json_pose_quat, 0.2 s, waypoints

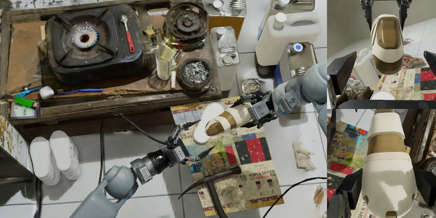R 566 -233 213, 3 60 -80, 82 44 36, 64. L 521 -139 200, 45 -89 4, -82 -43 -37, 88. Camera 138 14 1405, 36 -2 -93, -6 -100 0
{"right": {"position": [0.566, -0.233, 0.213], "rotation": [0.133, -0.445, -0.838, -0.286], "gripper": 0.064}, "left": {"position": [0.521, -0.139, 0.200], "rotation": [0.257, 0.511, -0.468, 0.673], "gripper": 0.088}}

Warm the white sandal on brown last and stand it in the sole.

{"right": {"gripper": 0.023}, "left": {"position": [0.534, -0.164, 0.199], "rotation": [0.256, 0.516, -0.462, 0.674]}}
